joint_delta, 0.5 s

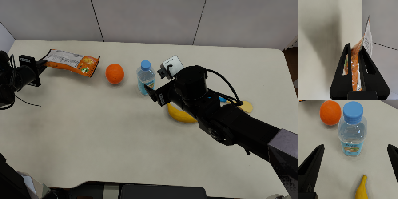R joints 42 107 -71 -6 -5 4, 360 -6 167, 70 54 -47, 61 -79 0, 90. L joints 20 117 -57 -24 -27 -72, 468 424 72, 84 -17 -51, 50 -10 86, 12. Camera 56 10 665, 43 2 -90, 5 -100 0

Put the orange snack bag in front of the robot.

R500500500500500500501 L459387593526468522488
